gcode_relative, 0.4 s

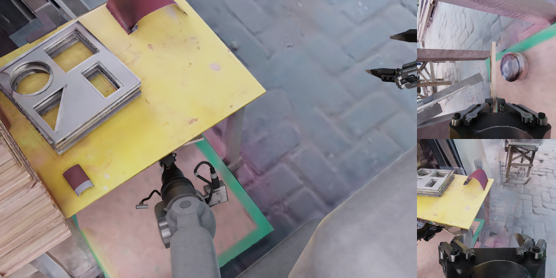R 293 -320 543, 77 23 -60, 28 -96 -2, 88. L 534 9 178, 78 -28 -56, -52 19 -83, 6. Camera 40 253 1335, 35 -27 -90, -61 -79 0

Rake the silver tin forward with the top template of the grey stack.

T2 G91 G1 X21.0 Y-9.3 Z-36.8 A-0.2 B1.2 C0.4 S0.0
